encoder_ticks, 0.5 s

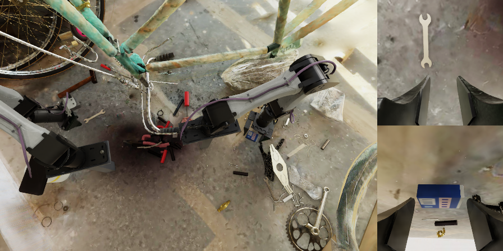R joints -84 162 65 -1 7 -43, -19 -478 20, -14 12 -98, -65 -76 -1, 76. L joints 36 142 50 -11 34 110, 234 316 106, 18 -56 -81, -94 -33 2, 39. Camera -179 -111 988, 29 -7 -96, -24 -97 0
1092,3886,2789,2032,2131,1557,76,2459,3663,2617,1923,2438,3302,39

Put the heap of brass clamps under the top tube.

1055,3753,2731,2014,2065,1696,76,2459,3663,2617,1923,2438,3302,39
